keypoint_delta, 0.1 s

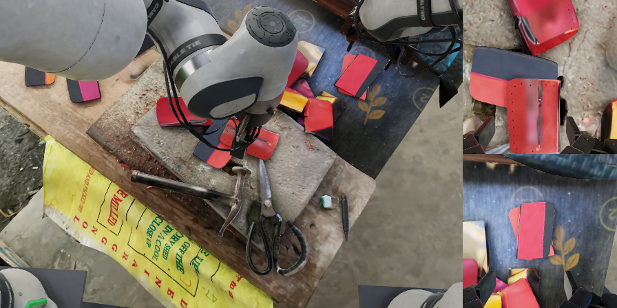R 317 752 520, 1 100 -1, 85 -2 -53, 83. L 62 803 360, -2 100 0, 36 1 93, 87. Camera 876, 3 93 37, 100 -4 0

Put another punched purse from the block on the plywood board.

R500500500497500502504500498 L503512500505499507502502498
